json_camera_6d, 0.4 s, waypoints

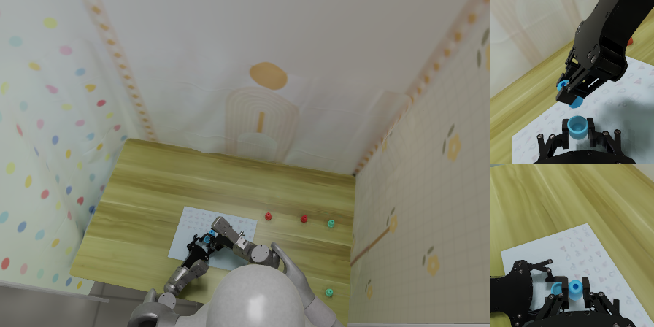R -115 247 1218, -70 -17 69, 55 -75 36, 17. L -142 282 1256, 48 -66 58, 73 66 15, 23. Camera 1300, 2 -42 -91
{"right": {"position": [-0.115, 0.247, 1.218], "rotation": [-0.459, -0.633, -0.623, 0.548, -0.754, 0.362], "gripper": 0.017}, "left": {"position": [-0.142, 0.282, 1.256], "rotation": [0.484, -0.347, -0.804, 0.732, 0.664, 0.154], "gripper": 0.023}}

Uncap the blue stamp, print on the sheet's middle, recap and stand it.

{"right": {"position": [-0.115, 0.247, 1.218], "rotation": [-0.459, -0.633, -0.623, 0.548, -0.754, 0.363], "gripper": 0.000}, "left": {"position": [-0.128, 0.261, 1.260], "rotation": [0.482, -0.346, -0.805, 0.732, 0.663, 0.154], "gripper": 0.000}}
